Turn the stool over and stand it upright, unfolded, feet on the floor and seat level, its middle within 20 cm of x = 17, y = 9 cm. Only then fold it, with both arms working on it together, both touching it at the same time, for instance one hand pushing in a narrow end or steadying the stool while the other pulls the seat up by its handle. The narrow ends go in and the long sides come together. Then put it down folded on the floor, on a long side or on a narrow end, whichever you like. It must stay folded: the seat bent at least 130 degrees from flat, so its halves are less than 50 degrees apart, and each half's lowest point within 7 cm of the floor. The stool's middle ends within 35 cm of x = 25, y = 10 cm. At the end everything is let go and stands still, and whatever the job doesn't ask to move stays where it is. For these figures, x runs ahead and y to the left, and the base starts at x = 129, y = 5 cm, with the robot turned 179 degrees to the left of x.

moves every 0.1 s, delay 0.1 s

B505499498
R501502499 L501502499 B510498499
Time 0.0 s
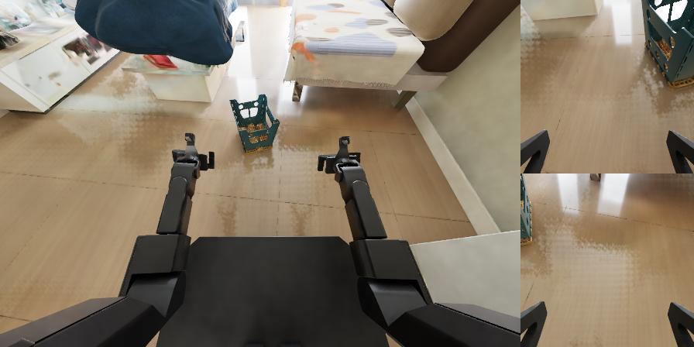C559 R573631351510553584599486497099e578607234 L433628354487553584599516505099e431606236

R501502499 L500502499 B515497500
R501502499 L501502499 B518496500
L501502499 B520495500
L501502499 B520495499
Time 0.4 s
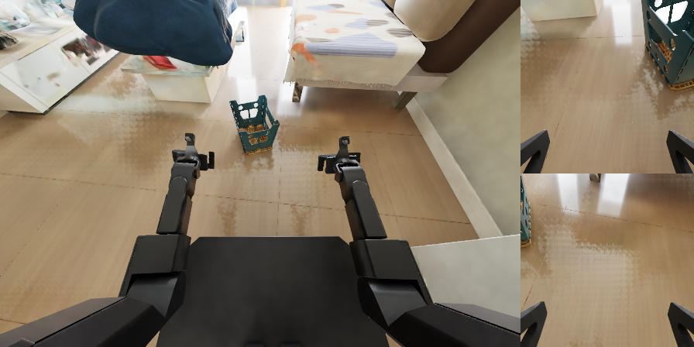C559 R572633352510553584599486497099e577609235 L432631355487553584599516505099e430609237

L501502499 B520495499
L501502499 B520495500
B520495500
B520495500
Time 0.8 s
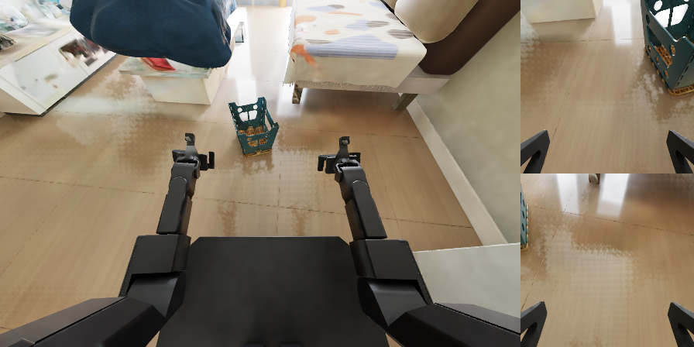C560 R577637349510553585599486497099e582613232 L437635351487553584599516505099e435613234

B520495500
B520495500
B520495500
B520495500
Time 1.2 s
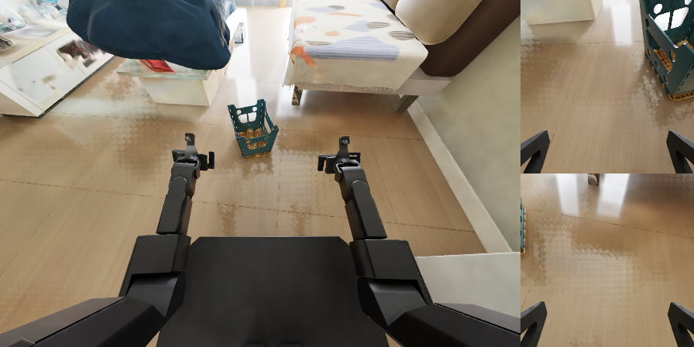C559 R576632350509552585599486498099e581608232 L435630351487553584599516505099e434608234

B520495500
B520495500
B520495500
B520495500
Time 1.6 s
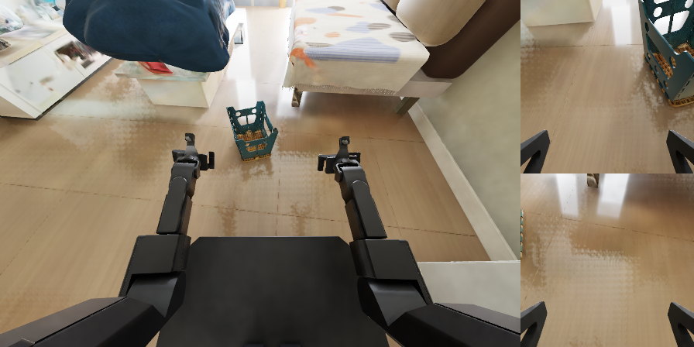C560 R573632350510552585599486497099e578608232 L433630352487553584599516505099e432608234

B520495500
B520495500
B520495500
B520495500
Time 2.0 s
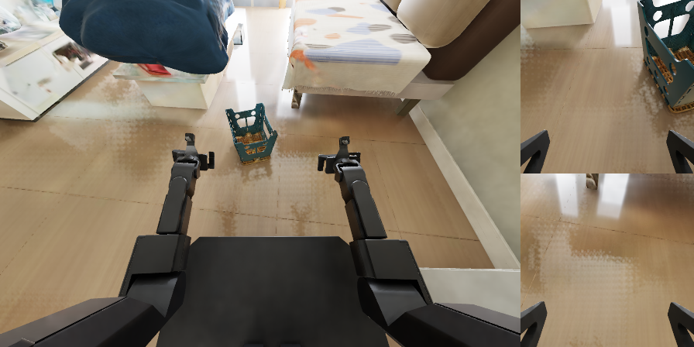C560 R575628351510552585599486497099e580604233 L435626353487553584599516505099e433603235

B520494500
B520494500
B520494500
B520495500
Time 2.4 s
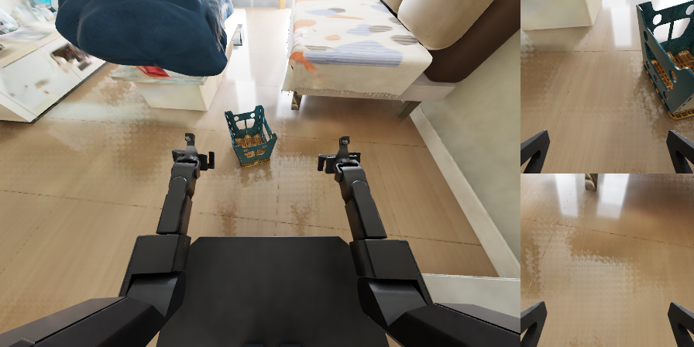C560 R574633347510552585599486497099e579609229 L433631348487553584599516505099e432609231

B520495500
B520495500
B520495500
B520495500
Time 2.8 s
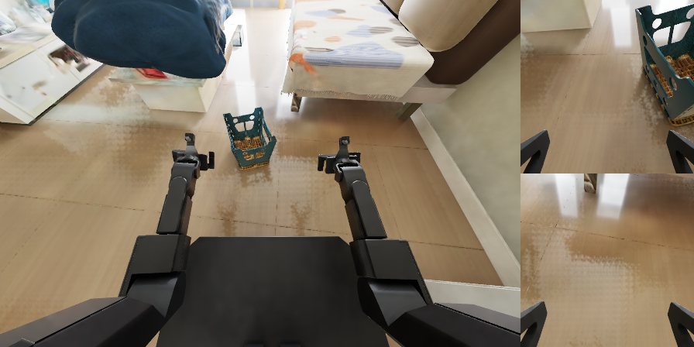C559 R574631349510552584599486497099e579607231 L434629351487553584599516504099e432606234

B521495500
B520495500
B520495500
B520495500
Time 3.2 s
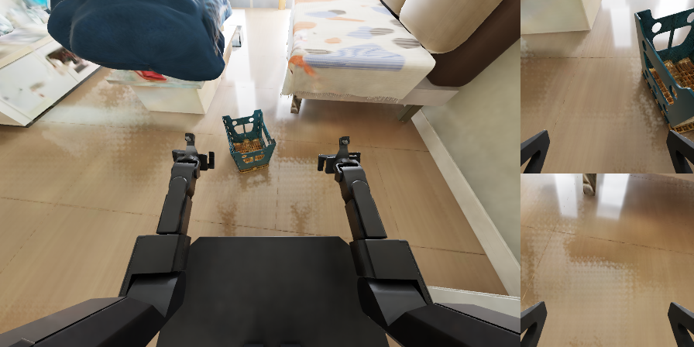C560 R572632349510552585599486498099e578608231 L432630350487553584599516505099e431607232

B520495500
B520495500
B520495499
B520495500
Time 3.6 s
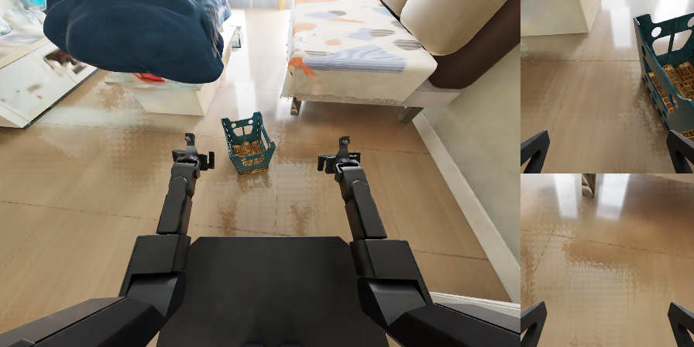C560 R574630349510552585599486497099e579606231 L434628352487553584599516505099e432605234

B520495500
B520495500
B521495500
B521495500
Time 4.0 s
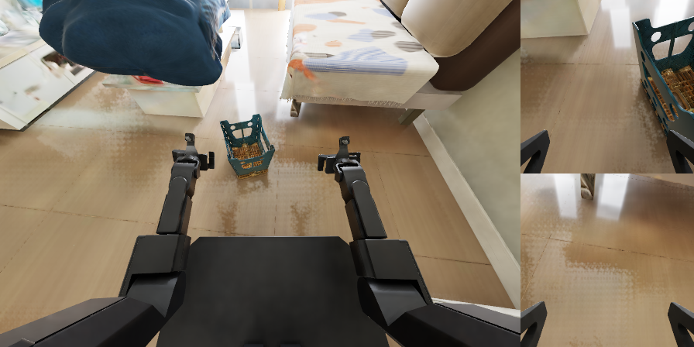C559 R580630354509552585599486498099e586606236 L440628355486553584598516506099e439606237

B520495500
B520495500
B520495500
B520494500
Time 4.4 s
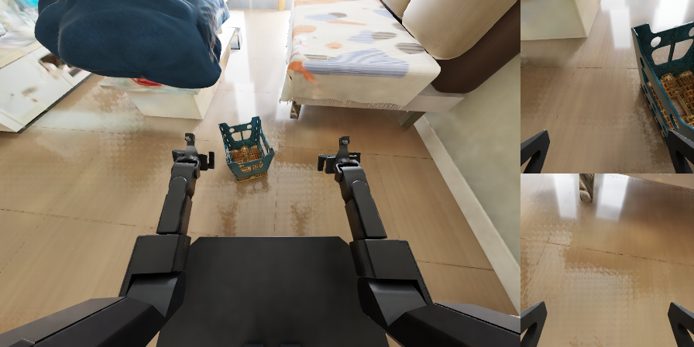C559 R574631347511552584599486496099e577607230 L434629351488553584599516504099e431606233

B520494500
B520494500
B520495500
B520495500
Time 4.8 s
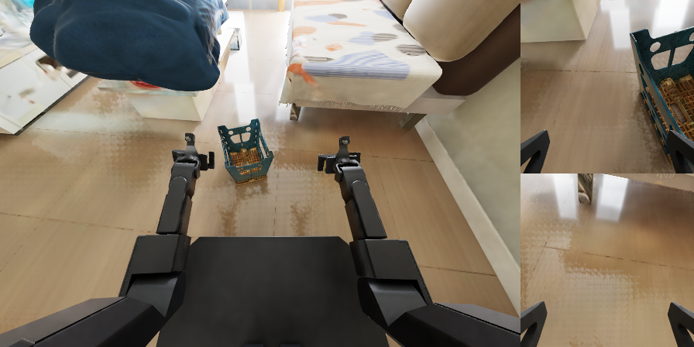C560 R576632347510552584599486497099e581608229 L436630350487553584599516504099e434607232

B520495500
B520495500
B520495500
B520495500
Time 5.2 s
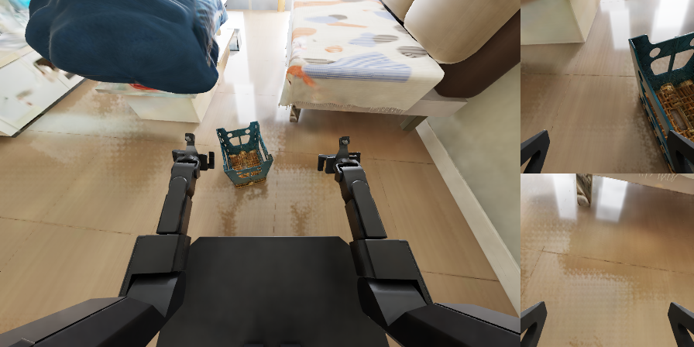C560 R574632349510552585599486497099e580608231 L434630351487553584599516505099e433608233

B520495500
B520495500
B520495500
B520495500
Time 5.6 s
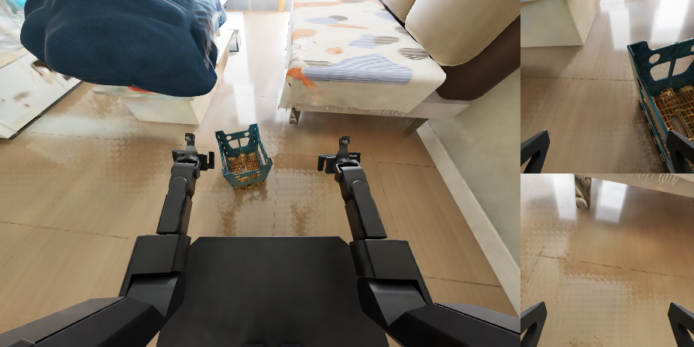C559 R577632351510552585599486497099e582608233 L437630353487553584599516505099e435608235

B520495500
B520495500
B520495500
B520495500
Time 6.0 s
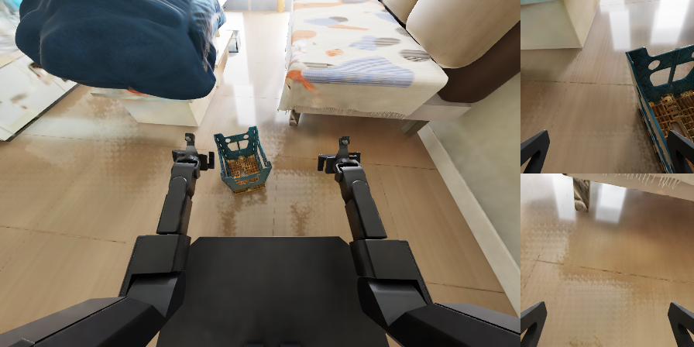C559 R577632349511552584599486496099e580608231 L437630353488553584599516504099e433608235

B520495500
B520495500
B520495500
B520495500
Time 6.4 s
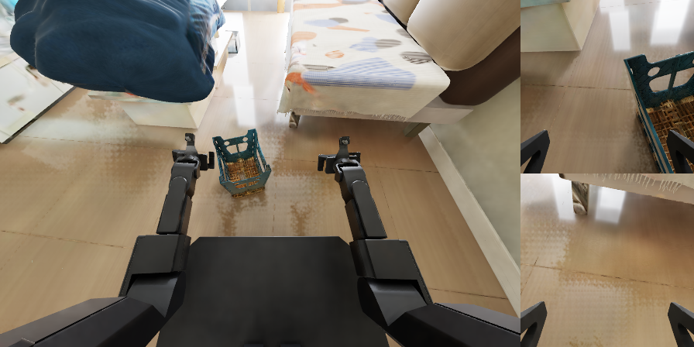C559 R575629351511552584599486496099e579605233 L435627355488553584599516504099e432605237

B520495500
B520495500
B520494500
B521494500
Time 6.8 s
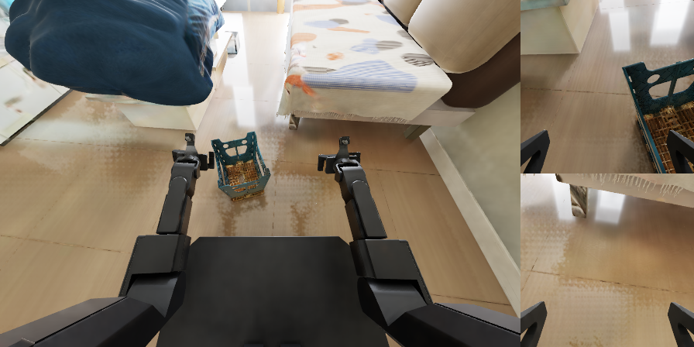C559 R573633347511552584599486496099e577609229 L433631351488553584599516503099e430609233

B521494500
B521495500
B520495500
B520495500
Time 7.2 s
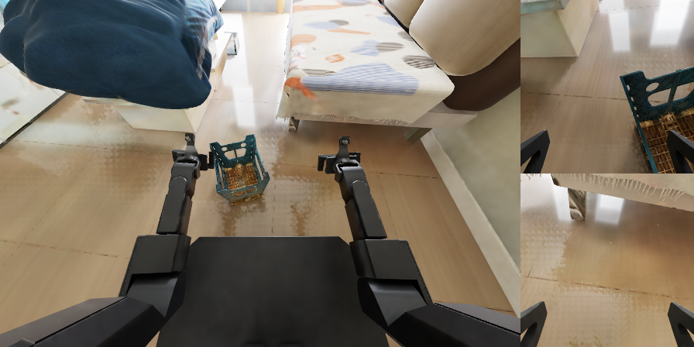C559 R573631349510552585599486497099e577607231 L433629351487553584599516505099e430606234

B520495500
B520495500
B520495500
B520495500
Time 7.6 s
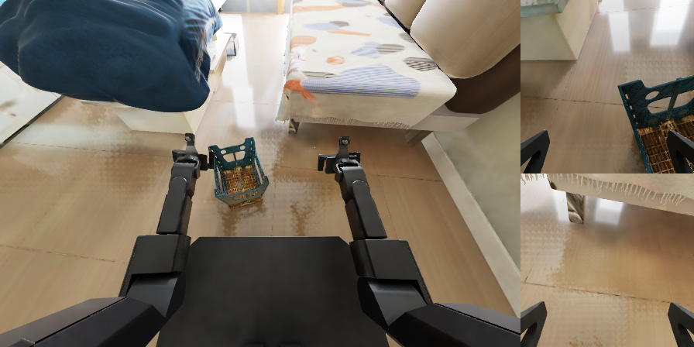C559 R576630349510552585599486497099e580606231 L435628351487553584599516505099e433605233

B520495500
B520495500
B520495500
B520495500
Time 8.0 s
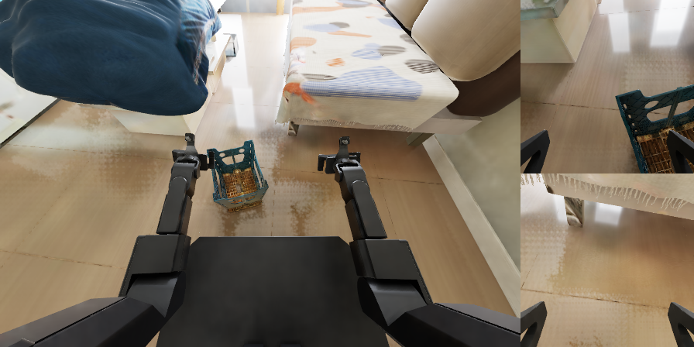C558 R580627353510552585599486497099e585603235 L439624355487553584599516505099e438602237

B520495500
B520495500
B520495500
B520495500
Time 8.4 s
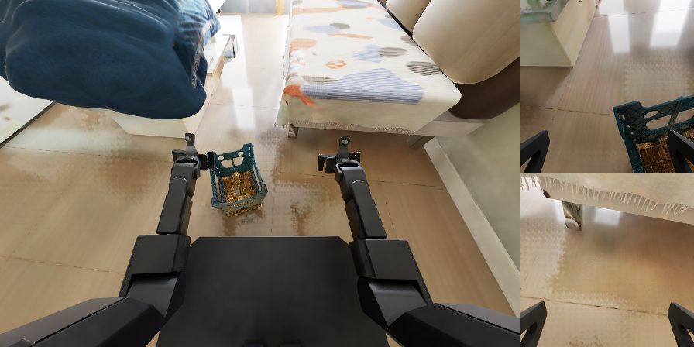C559 R573631353509552585599486498099e579607235 L433629354486553584598516506099e432606236

B520495500
B515496500
B510497500
B506497500
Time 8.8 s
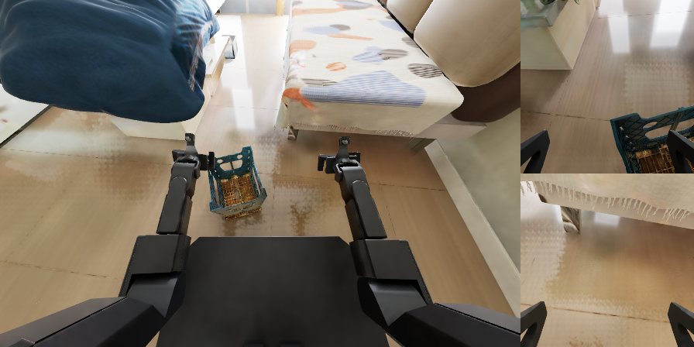C560 R569634349510552585599486497099e574610231 L429632352487553584599516505099e427610234

hold
hold
hold
hold
L503500489498498498460
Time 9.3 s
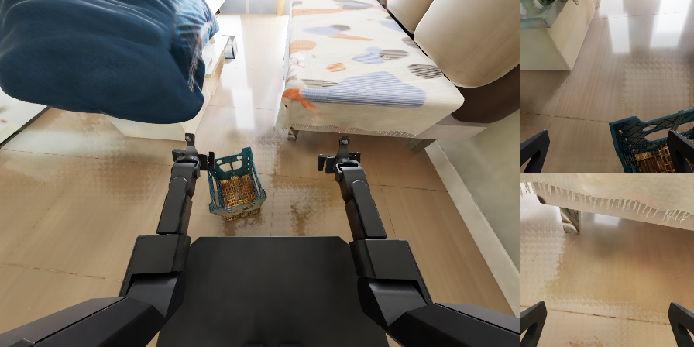C560 R569634349510552585599486497099e574610231 L429632352487553584599516505099e427610233

L505501478496496496460
L511502467495494492470
L514506461494493490490
L510502471496495493500
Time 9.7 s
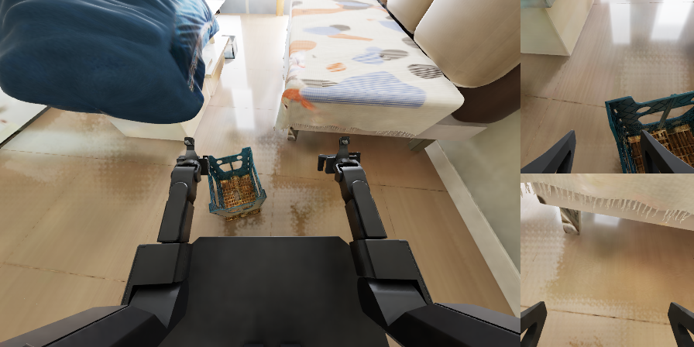C560 R569634349510552585599486497099e574610231 L431633343486559579599511509055e430611228

L509503474496495492500
L506505475495493492500
L508507476495494493500
L508508480495495494500
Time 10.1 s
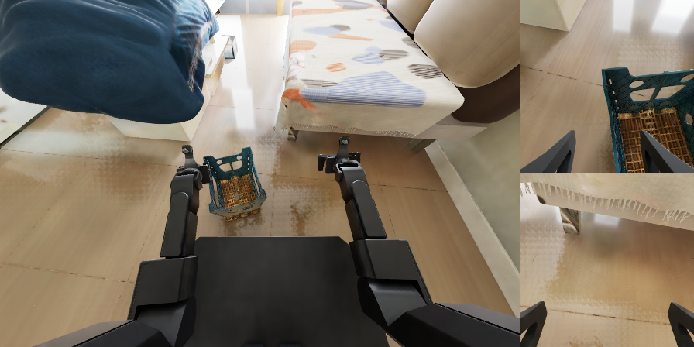C560 R569634349510552585599486497099e574610231 L434635334486566574599503516054e435612221

L504507484496495494500
L504508485497495494500
L504508485497496495500
L505506488497497496500e500499493
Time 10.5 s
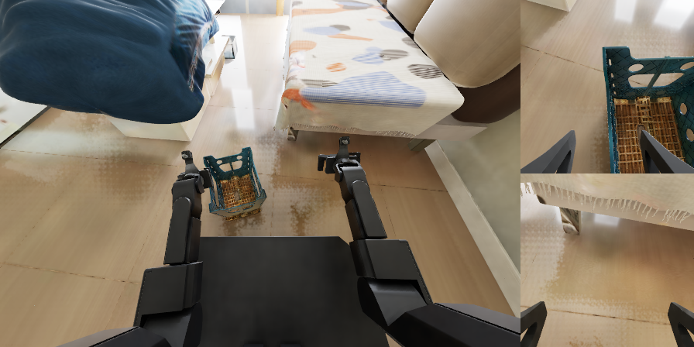C560 R569634349510552585599486497099e574610231 L435638328486571569597497522054e439613218

L504505491498497497500e497499495
L503506492498499498500
L501507491497499497500
L499508491497498497500
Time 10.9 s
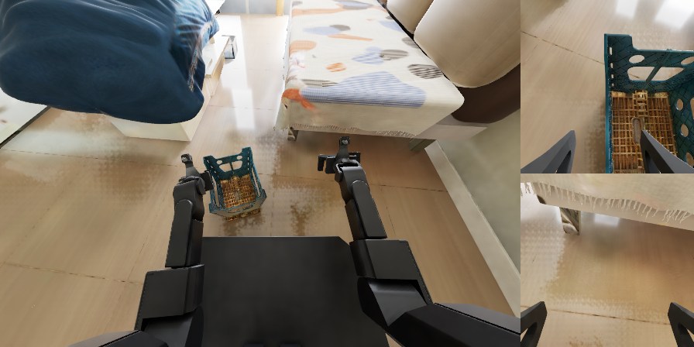C560 R569634349510552585599486497099e574610231 L436640326487573567596493527054e440613217

L500506493498498498500
L501505494
L501504494e497499497
L501504495
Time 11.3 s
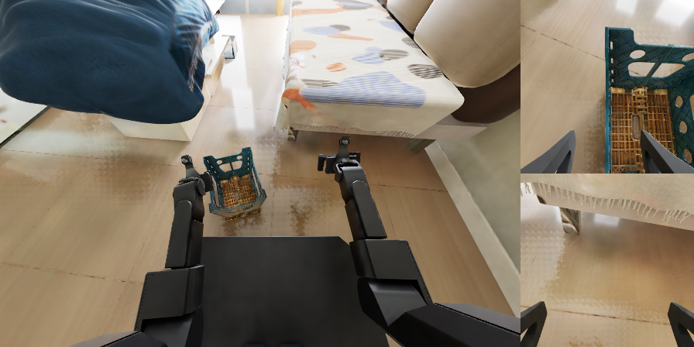C560 R569634349510552585599486497099e574610231 L436641325487575565596491528054e440613216

L501503495
L500503496
L500503496
L500503496
L500503496
L500503496
L499502497
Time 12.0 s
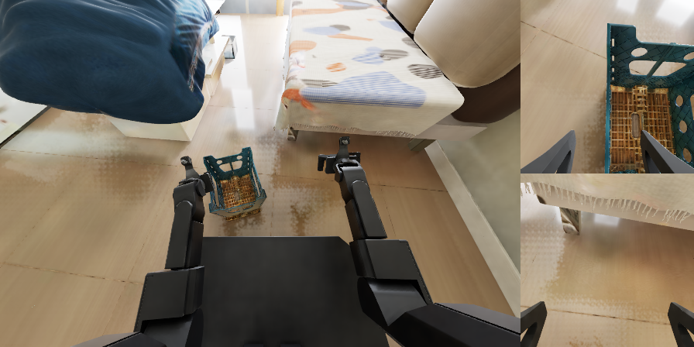C560 R569634349510552585599486497099e574610231 L436641324487575565595491529054e440613216

hold
hold
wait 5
L502510501496501499500
L504521502492501498500
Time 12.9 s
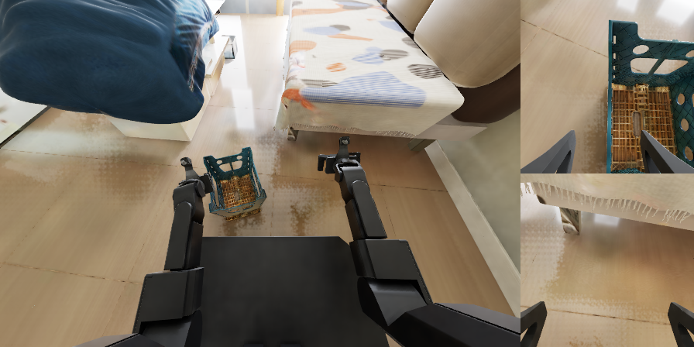C560 R569634349510552585599486497099e574610231 L436643323488576563595491529054e439613216

L504532506489502497500
L504533511490502497500
L501523513493501499500
L502520510495501499478
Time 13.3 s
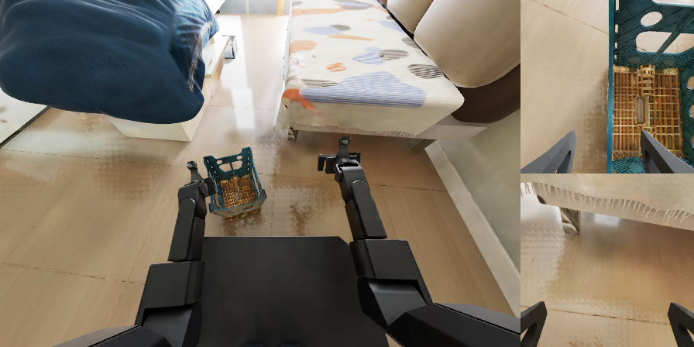C560 R569634349510552585599486497099e574610231 L437653323491584553595492529054e438613219

L502518510497501499478e494499515
L501516509497501499488e493499515
L499512509
L500508510499500499500
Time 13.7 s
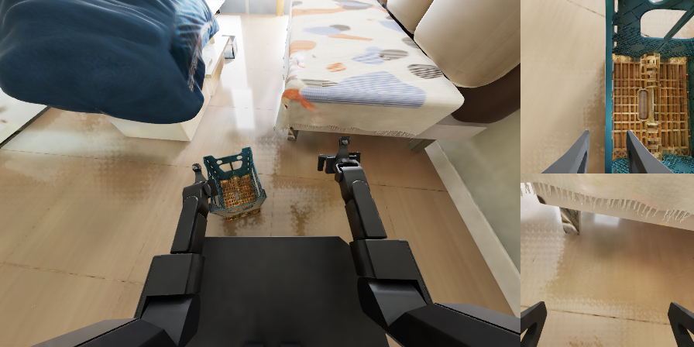C560 R569634349510552585599486497099e574610231 L438661324493587548596492528031e437612223

L501507509
L500505510
L500505509
L500505509
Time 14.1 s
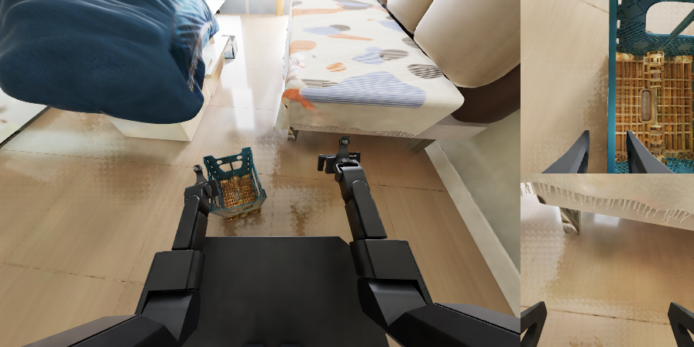C560 R569634349510552585599486497099e574610231 L437665324494588547596492528031e436612225

L500504509
L500501509
L500498509
L500496509501500500469
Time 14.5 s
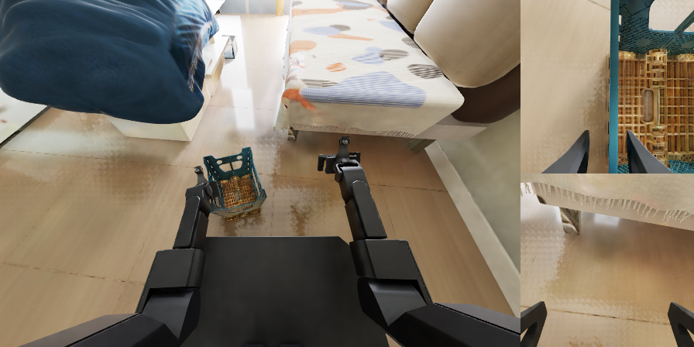C560 R569634349510552585599486497099e574610231 L437667324494588547596492528031e436612225

L500496509501500500469
L500496509501500500482
L499496509501500500495
L499496509502500500495
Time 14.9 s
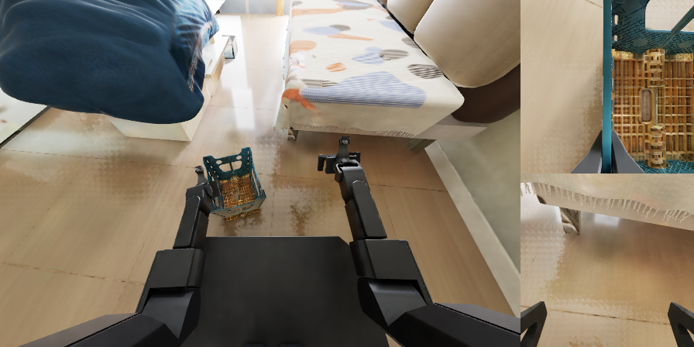C560 R569634349510552585599486497099e574610231 L438667324494588547596492528005e436612225

L499496509502500500495
L499497508
L499497508
L499496508
L499496508
L499497508
L499496508
L499497508
L499496508
L499497508
L499497508
L499497508
L499496508
L499497508
L499497508
L499497508
L499497507
L499497507
L500497505
L500497505
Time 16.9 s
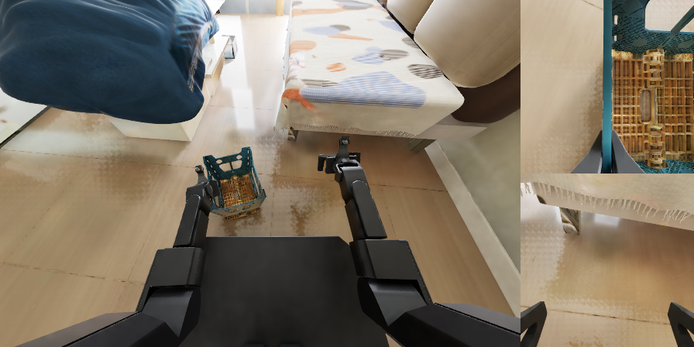C560 R569634349510552585599486497099e574610231 L438667325495588547596491528005e436612226

L500497505
L500497505
L500497505
L500497505
L500497505
L500497504
L500497503
L500497502
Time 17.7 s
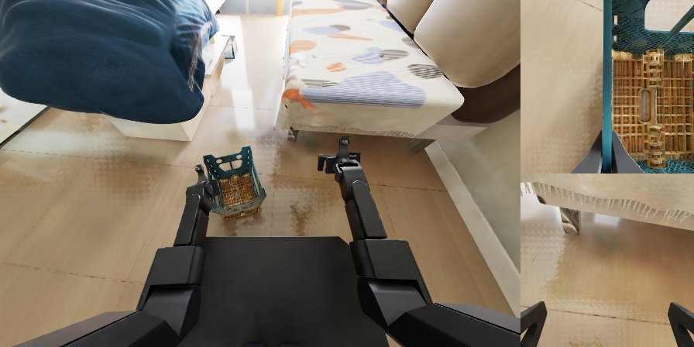C560 R569634349510552585599486497099e574610231 L438667326495588547596491527005e436612227

L500498502
R501498498500498504486 L503489500501501498495
R502495495500495507486 L505480499502502495495
R508490492500493510493 L505475500506504490495
R513487487500492512500 L503474500510506486495
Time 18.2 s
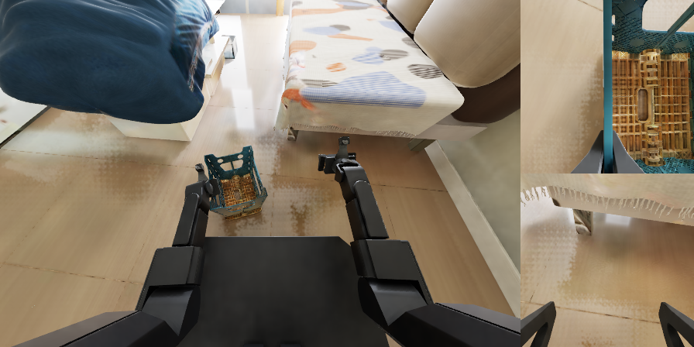C560 R566634349499554584600496503084e575610230 L440664326501588547596485525005e435612226

R515485485501493511500 L497482500510505485495
R510485485501492511500 L495490501510504486495
R504486484500491512500 L499495500509505486495
R505486484500492512500 L504500497507506485495
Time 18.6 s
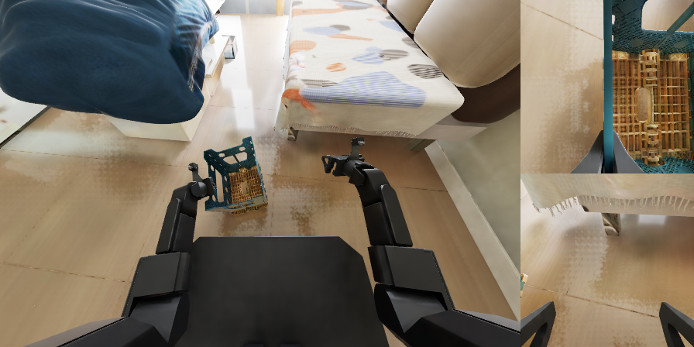C560 R565630343477551583597518516085e581608226 L442659327525578557591461513005e430611222

R503486483501492512500 L505497496506506485495
R500487482500492512500 L505493497506506484495
R499488482500491511500 L506487500508506484495
R497486483501491512500 L508485503508505484495
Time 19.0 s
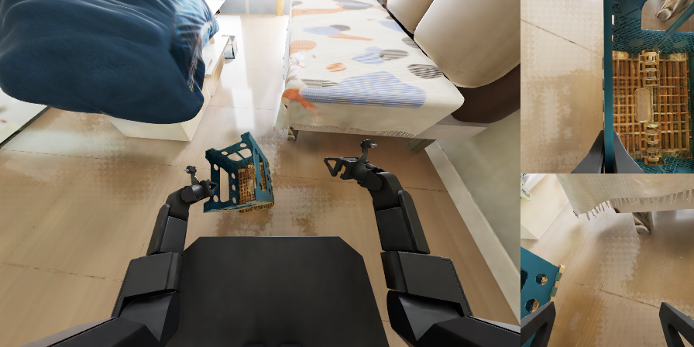C560 R562625337455543578588538529085e586607222 L446657326548564560580440500005e426610222

R497489483499492512500 L511482506508505484495
R495492482499491512500 L512477509509506484495
R493493483499491512500 L514472512510506484495
R493496484497491512500 L514472512509506484495
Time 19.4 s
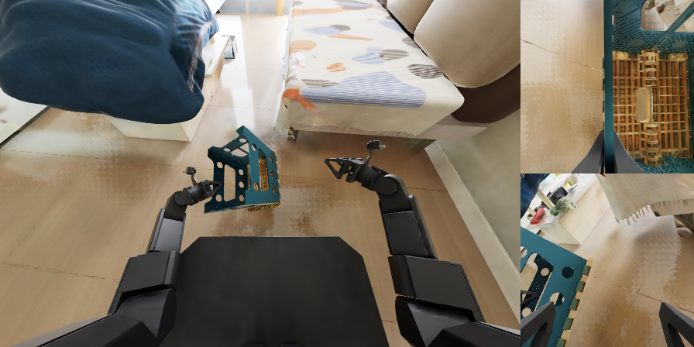C560 R557617331437530571573555541085e588605220 L452652326566545560564424487005e424610223

R490496484498491513500 L516471511509506484495
R488497485498490512500 L519470510509506484495
R487499485497490512500 L522467510509506483495
R487498487497490512500 L525465511510506483495
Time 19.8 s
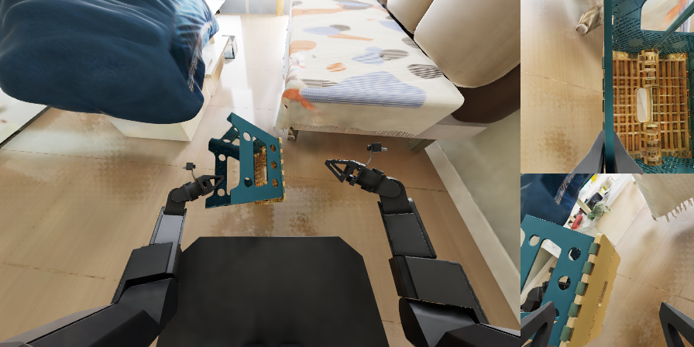C560 R551612326423515561553569550085e590605220 L456642329578523558544414475005e424610228

R486498490498491512500 L530464510510507483495
R486497493499491512500 L533463510509507482495
R492500497498494508500 L525473508507504488495
R491499501499494507500 L523472507507504489495
